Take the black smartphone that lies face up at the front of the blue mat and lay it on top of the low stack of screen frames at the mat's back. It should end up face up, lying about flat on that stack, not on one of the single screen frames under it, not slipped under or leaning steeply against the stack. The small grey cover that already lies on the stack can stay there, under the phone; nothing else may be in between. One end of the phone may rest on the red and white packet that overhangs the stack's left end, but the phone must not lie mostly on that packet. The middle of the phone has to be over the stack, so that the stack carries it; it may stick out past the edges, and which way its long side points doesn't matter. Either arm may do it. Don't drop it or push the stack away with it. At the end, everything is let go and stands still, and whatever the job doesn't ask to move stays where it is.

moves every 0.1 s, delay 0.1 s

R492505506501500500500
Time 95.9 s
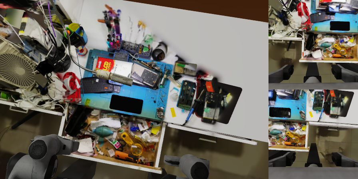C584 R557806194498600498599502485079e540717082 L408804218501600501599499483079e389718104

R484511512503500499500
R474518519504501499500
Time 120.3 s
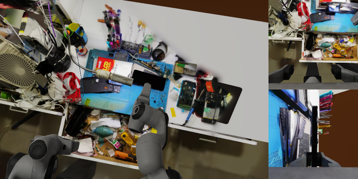C584 R518853294527538589511407536010e519748177 L408804218501600501599499483078e389718104

R495516506
R494515506
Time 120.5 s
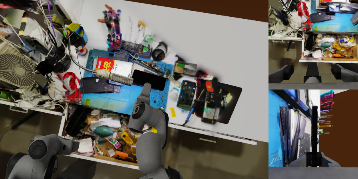C584 R518854294527538588511407536010e519748178 L408804218501600501599499483078e389718104

R494514506
R494512506
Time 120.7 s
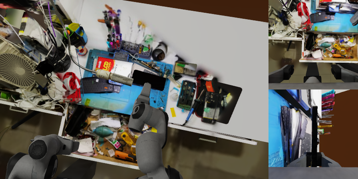C584 R518855294527538588511408537010e519749178 L408804218501600501599499483078e389718104

R495511506
R495510505
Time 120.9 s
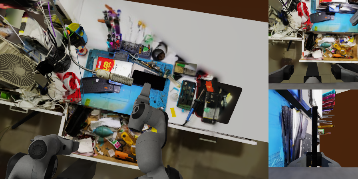C584 R518855294527538588511408537010e519749178 L408804218501600501599499483078e389718104

R495509505
R495509505
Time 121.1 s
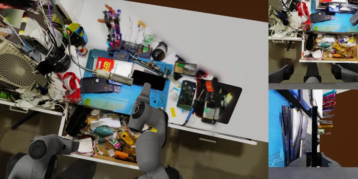C584 R518856294527538588510408537010e519750179 L408804218501600501599499483078e389718104

R495508505
R495508505
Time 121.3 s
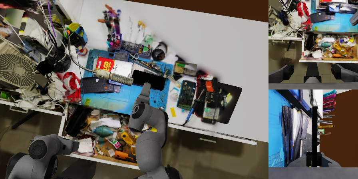C584 R518856295527538588510408537010e519750179 L408804218501600501599499483078e389718104

R497506504
R498504502
